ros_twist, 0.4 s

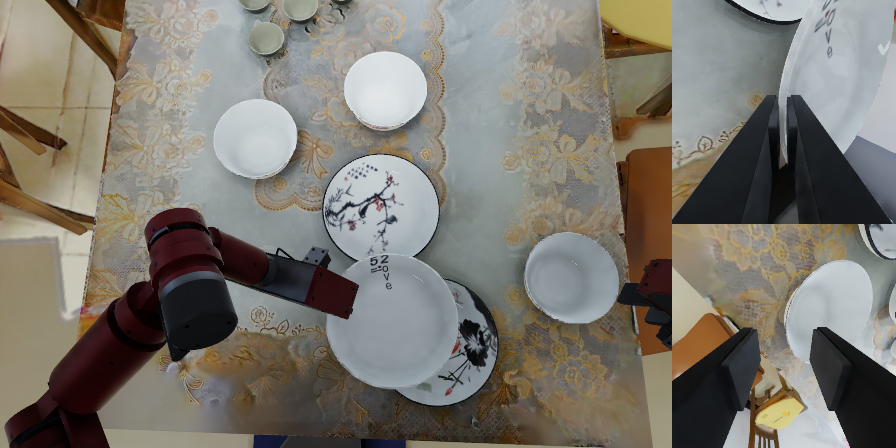R 335 -439 112, 16 27 -95, 47 82 32, 38. L 331 -33 91, -12 -51 -85, -26 -81 52, 4. Camera 264 -62 787, 24 4 -97, 3 -100 -3

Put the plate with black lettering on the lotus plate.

right_twist: {linear: {x: 0.000, y: 0.000, z: 0.000}, angular: {x: 0.00, y: 0.00, z: 0.00}}
right_gripper: {position: 0.038}
left_twist: {linear: {x: -0.046, y: -0.149, z: -0.028}, angular: {x: 0.01, y: -0.03, z: -0.14}}
left_gripper: {position: 0.000}
